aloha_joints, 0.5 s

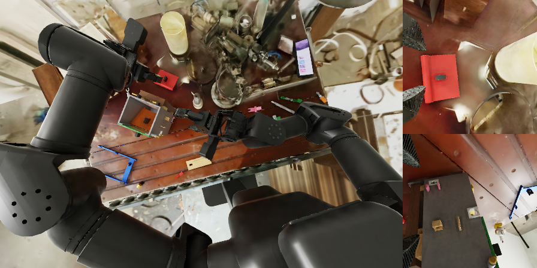R joints -46 -19 76 -121 35 36 47, 371 219 130, 32 75 -58, 52 38 77, 95. L joints 75 138 70 -73 71 57 -27, 605 284 112, 27 -18 -95, -69 -72 -6, 55. Camera 288 136 700, 1 1 -100, -25 -97 -1
[1.301, 2.401, 1.223, -1.270, 1.238, 1.003, -0.480, 0.58, -0.808, -0.329, 1.319, -2.110, 0.619, 0.629, 0.815, 1.00]

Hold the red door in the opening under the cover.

[1.401, 2.492, 1.290, -1.139, 1.357, 1.067, -0.375, 0.58, -0.808, -0.329, 1.319, -2.110, 0.619, 0.629, 0.815, 1.00]
